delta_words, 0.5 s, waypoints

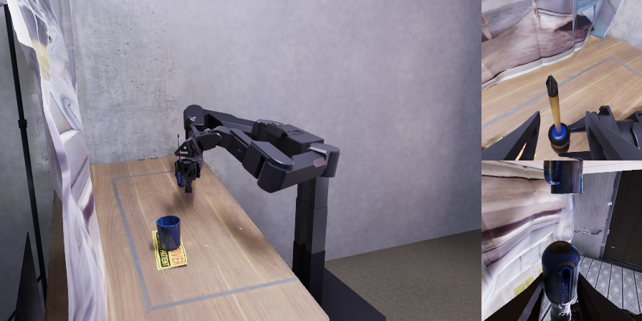R -227 663 1638, -15 -5 -99, 99 -1 -15, 33. L -228 558 1635, -88 43 22, 24 0 97, 49. Base. Camera 840, 0 34 94, 100 0 0

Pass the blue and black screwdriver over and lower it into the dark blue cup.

R left 1 away 1 tipaway 0 close 33 L up 1 near 1 tipaway 0 close 49 B500500500
